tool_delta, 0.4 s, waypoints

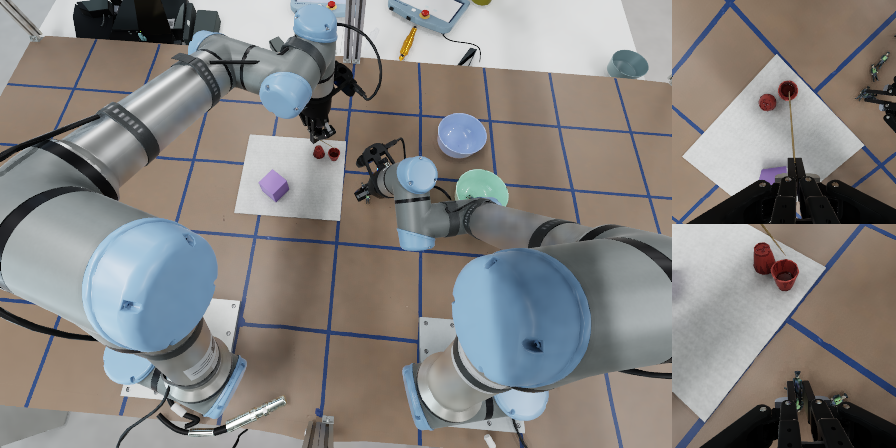R 100 839 411, -24 91 35, 83 1 55, 11. L -47 699 489, -5 100 -5, 66 0 -76, 2. Camera 883, 1 94 33, 100 -1 0

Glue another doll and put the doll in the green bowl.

R528489496510520481490 L503498503500499500498
